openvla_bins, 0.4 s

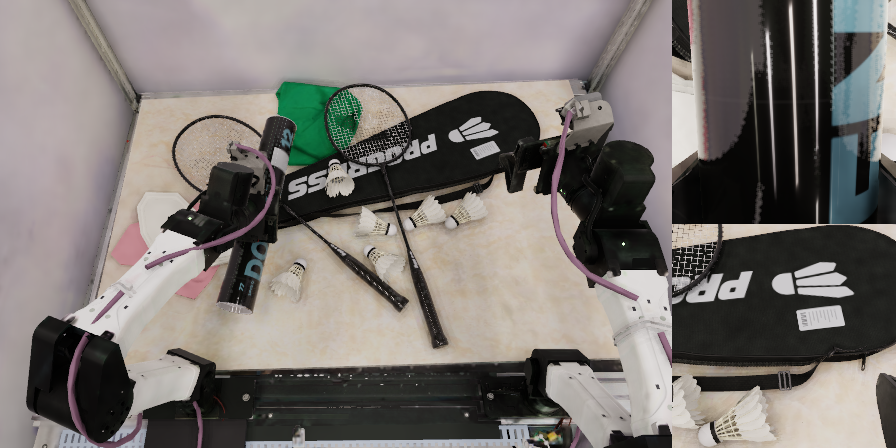R 319 -118 798, -22 -72 66, 97 -24 6, 87. L -150 -4 948, 17 -23 96, 98 12 -15, 63. Camera 953, -4 -48 -88

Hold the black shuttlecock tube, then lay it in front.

128 128 128 128 128 128 255 133 110 130 123 116 69 66
